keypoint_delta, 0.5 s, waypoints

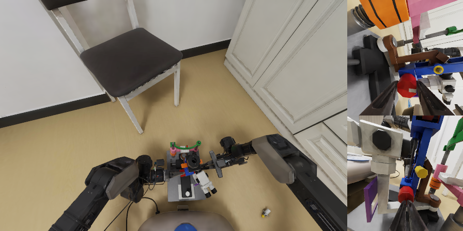R 125 667 102, -93 28 -22, -28 -17 95, 2. L 32 665 78, 98 19 11, 21 -97 -14, 32. Camera 823, 0 86 51, 100 0 0

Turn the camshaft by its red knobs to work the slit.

R500500500499499504501501496 L500501500500519476501480527
